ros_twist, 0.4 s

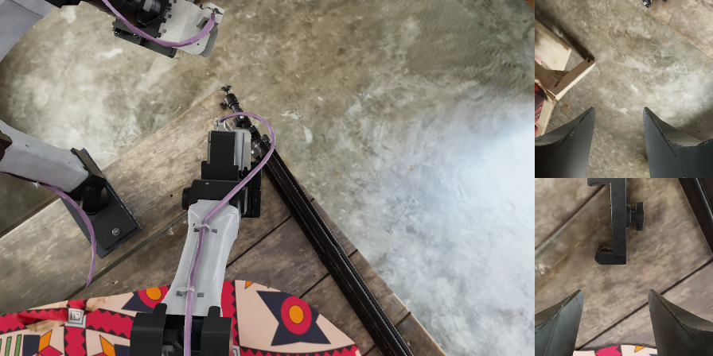R 217 26 79, 25 29 -93, 77 -64 1, 56. L 277 259 340, 47 -2 -88, -80 -42 -42, 43. Camera 133 -187 893, 20 25 -95, 79 -62 0

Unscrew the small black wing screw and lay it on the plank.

right_twist: {linear: {x: 0.001, y: 0.001, z: -0.003}, angular: {x: 0.00, y: 0.00, z: 0.00}}
right_gripper: {position: 0.058}
left_twist: {linear: {x: -0.001, y: 0.003, z: 0.000}, angular: {x: 0.00, y: 0.01, z: 0.01}}
left_gripper: {position: 0.043}
